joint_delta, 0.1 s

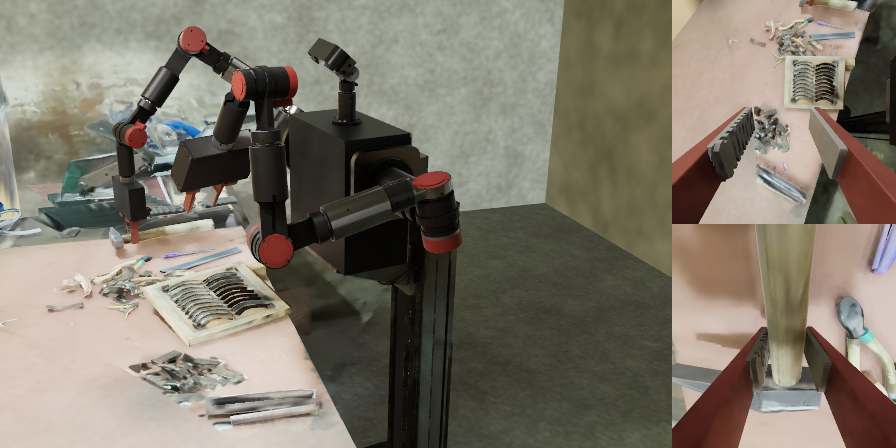R joints 36 75 -81 -88 -25 -42 6, 441 -499 48, 0 -1 -100, -10 99 -1, 26. L joints -165 -97 102 -104 -71 136 -5, 439 171 349, 12 -55 -82, -98 -22 0, 44. Torso joints 647. Base. Head -9 49. Camera 827 1534 814, -41 -84 -34, -90 44 0

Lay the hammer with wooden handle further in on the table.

R447493529604497444510474 L500500500500500500500498 B500500500 E500500
